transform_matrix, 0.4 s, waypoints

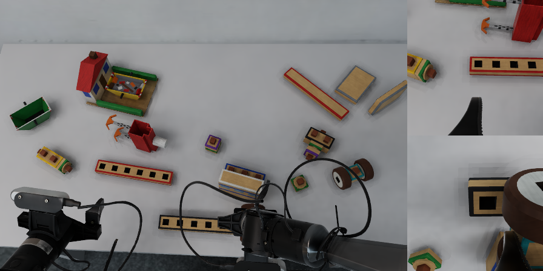R 157 -64 70, 28 -1 -96, 5 100 0, 31. L 171 275 173, 75 -11 -65, -16 -99 -2, 77. Camera 1 -6 849, 41 6 -91, 1 -100 -6
right matrix: -0.960 0.051 0.277 0.157 0.050 0.999 -0.012 -0.064 -0.277 0.003 -0.961 0.070; gripper: 0.031
left matrix: 0.643 -0.161 0.749 0.171 -0.117 -0.987 -0.111 0.275 0.757 -0.017 -0.653 0.173; gripper: 0.077

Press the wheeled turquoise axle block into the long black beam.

right matrix: -0.961 0.052 0.272 0.155 0.050 0.999 -0.012 -0.064 -0.273 0.002 -0.962 0.065; gripper: 0.000
left gripper: 0.078
